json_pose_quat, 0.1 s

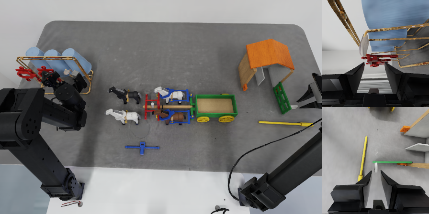R 331 -535 80, 1 37 -93, 99 9 5, 23. L 397 443 132, 65 76 -1, -1 0 -100, 55. Camera 3 -16 717, 43 3 -90, 3 -100 -2
{"right": {"position": [0.331, -0.535, 0.080], "rotation": [0.122, -0.658, -0.728, -0.147], "gripper": 0.023}, "left": {"position": [0.397, 0.443, 0.132], "rotation": [0.662, -0.664, 0.249, -0.242], "gripper": 0.055}}

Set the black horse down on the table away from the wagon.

{"right": {"position": [0.331, -0.534, 0.080]}, "left": {"position": [0.382, 0.436, 0.134], "rotation": [0.662, -0.665, 0.247, -0.243], "gripper": 0.056}}
